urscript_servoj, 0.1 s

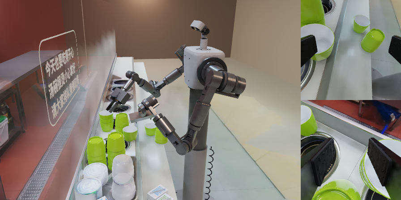R joints 139 -76 -114 -91 35 83 1, 621 -171 310, 63 36 -69, 49 -87 -1, 42. L joints -105 -95 129 -114 -47 89 22, 384 1 299, -8 -80 -59, -98 -6 21, 94. Camera 486 1497 989, -9 -93 -34, -99 10 0
servoj([2.4262, -1.3282, -1.9829, -1.5798, 0.6068, 1.4512, 0.0199]) # right
rq_move(141) # right
servoj([-1.8399, -1.6597, 2.2582, -1.9973, -0.8161, 1.5557, 0.3885]) # left
rq_move(0) # left

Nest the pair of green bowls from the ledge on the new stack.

servoj([2.4202, -1.3021, -1.9696, -1.5860, 0.5890, 1.4725, 0.0414]) # right
rq_move(140) # right
servoj([-1.7556, -1.7152, 2.3900, -1.9671, -0.6728, 1.4836, 0.4504]) # left
